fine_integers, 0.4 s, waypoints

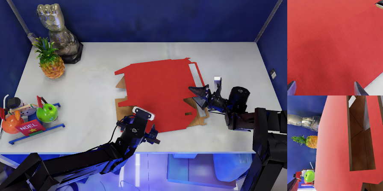R 467 -239 86, 63 75 -21, 4 -30 -95, 61. L 350 -36 80, 74 -43 -51, -51 -86 -3, 65. Camera 4 -4 846, 52 -4 -85, -7 -100 0
46708,-23901,8623,-17773,4378,-6615,6100,34950,-3555,8050,24479,-6955,13980,6514

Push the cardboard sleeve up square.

46912,-24046,8557,-17781,4565,-6647,0,32554,-7444,6152,26300,-2453,15338,6894
